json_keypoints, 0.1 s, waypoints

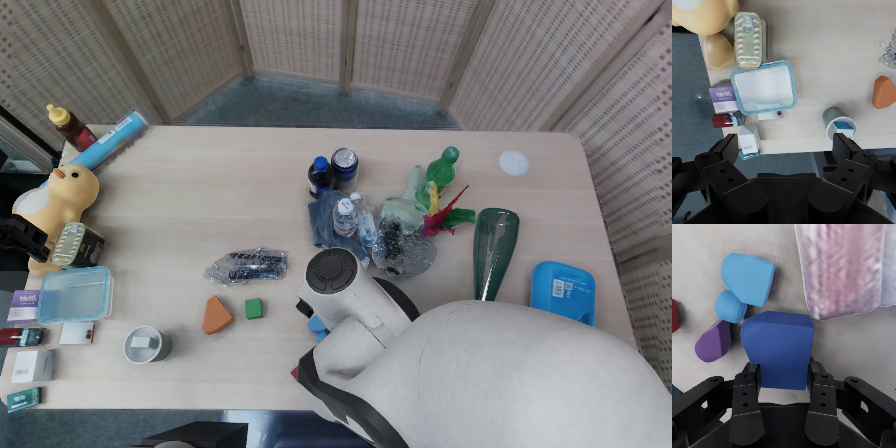R 275 -82 39, -14 -17 -98, 82 -57 -2, 37. L 348 447 280, -17 0 -98, -3 -100 0, 85. Camera 192 -26 854, 36 -1 -93, 3 -100 2
{"right": {"points": [291.6, -61.1, 155.8, 251.3, -65.4, 39.3, 298.2, -98.0, 38.3]}, "left": {"points": [368.5, 446.5, 398.1, 346.2, 394.4, 280.1, 349.0, 499.0, 279.8]}}

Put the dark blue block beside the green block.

{"right": {"points": [287.2, -66.4, 197.6, 263.0, -83.3, 80.8, 279.6, -94.7, 80.8]}, "left": {"points": [368.5, 446.4, 398.0, 345.8, 394.3, 280.0, 349.4, 499.2, 279.7]}}
